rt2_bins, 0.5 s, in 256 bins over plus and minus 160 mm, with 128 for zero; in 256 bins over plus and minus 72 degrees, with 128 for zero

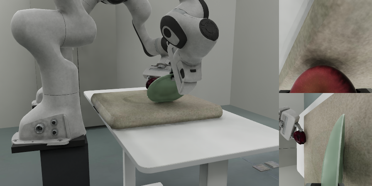R 412 -179 178, -4 82 -57, 2 -57 -82, 8. L 475 220 88, -63 -44 -64, 58 -81 -1, 66. Camera 18 -1091 302, 27 94 -19, 96 -27 -1

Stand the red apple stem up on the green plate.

0 128 128 128 128 128 128 255 128 128 129 128 128 128 59
